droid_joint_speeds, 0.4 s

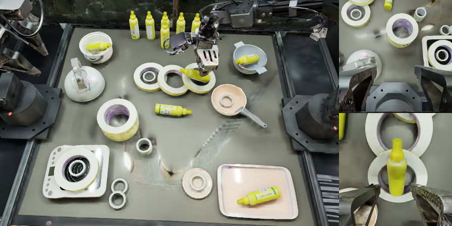R joints -25 14 13 2 59 -35, 161 -95 77, -2 10 -99, 98 17 -1, 45. L joints 6 -62 40 -3 82 6, 9 322 267, -4 -52 -85, -100 -2 6, 55. Camera -368 2 730, 48 0 -88, 4 -100 2

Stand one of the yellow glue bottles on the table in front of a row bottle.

[0.00, 0.00, 0.01, 0.01, -0.01, -0.01, 0.19, 0.00, 0.00, 0.00, 0.00, 0.00, 0.00, 0.00]
